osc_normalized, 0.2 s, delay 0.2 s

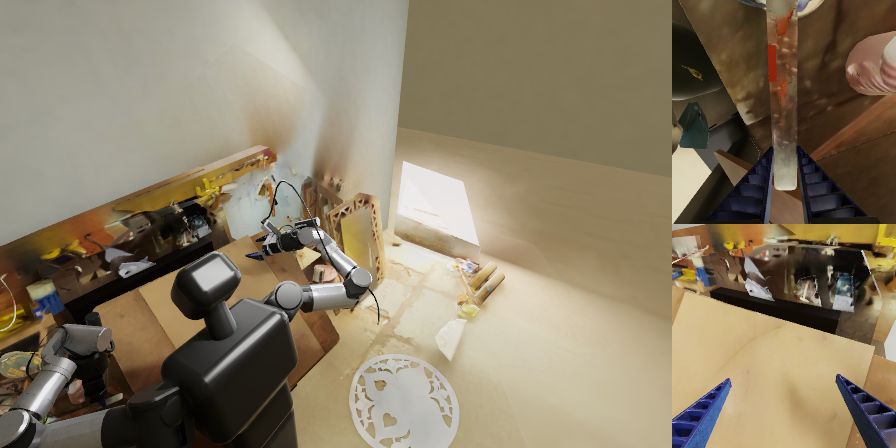R 341 -420 275, 90 35 -27, 37 -93 4, 103. L 381 235 49, 8 15 -99, 89 -45 0, 25. Camera -577 348 1082, 47 -72 -52, -84 -55 0

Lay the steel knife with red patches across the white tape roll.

[0.000, 0.000, 0.000, 0.000, 0.000, 0.000, -1.00, 0.049, 0.020, -0.003, -0.002, 0.000, 0.051, 1.00]
